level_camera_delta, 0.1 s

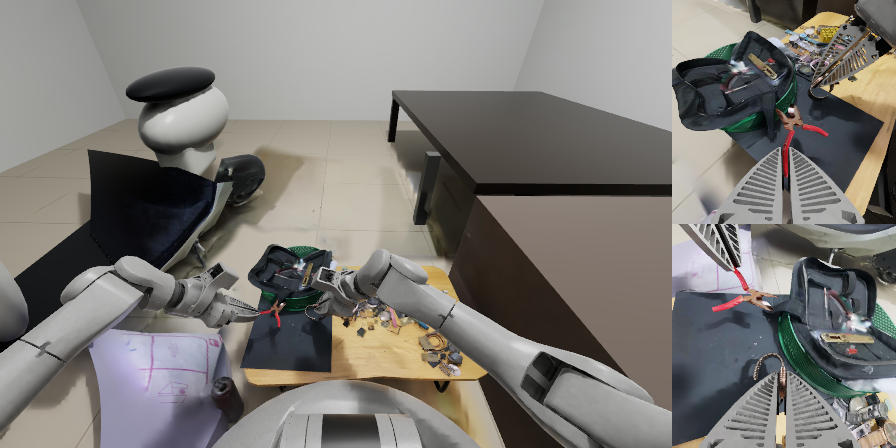R -45 672 509, -46 82 35, 23 -27 94, 8. L -222 640 462, 44 81 39, 64 3 -77, 7. Base. Camera 738, 0 58 81, 100 -1 0

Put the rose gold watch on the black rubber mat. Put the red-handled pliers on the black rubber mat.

R496514505500502500492 L500539496500501500493 B500500501
